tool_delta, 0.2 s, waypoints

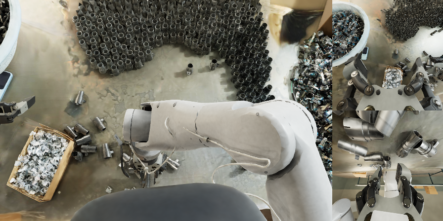R -53 894 84, -3 93 -37, 100 0 -8, 40. L -376 653 255, 16 57 81, 98 -1 -18, 121. Camera 935, 0 95 31, 100 0 0

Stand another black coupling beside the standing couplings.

R504499513500500500501
